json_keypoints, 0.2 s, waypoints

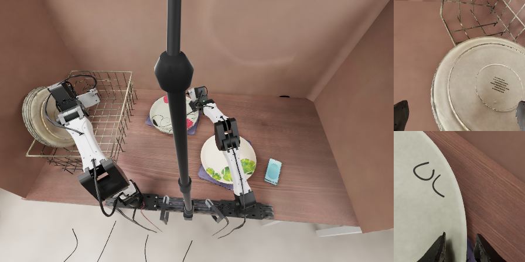R 621 25 53, 66 30 -69, 58 -79 20, 21. L 315 525 356, 64 60 -48, -37 -31 -88, 89. Camera -180 -30 964, 54 2 -84, 8 -100 2
{"right": {"points": [542.1, -11.5, 136.2, 609.0, 41.3, 49.3, 632.6, 8.8, 57.4]}, "left": {"points": [238.6, 452.8, 413.5, 295.1, 508.2, 308.0, 335.4, 541.9, 404.0]}}

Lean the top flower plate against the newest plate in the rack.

{"right": {"points": [531.9, 4.0, 123.0, 597.8, 56.0, 35.0, 620.8, 24.5, 42.6]}, "left": {"points": [239.6, 414.2, 411.1, 307.5, 448.2, 303.0, 358.2, 471.0, 398.1]}}
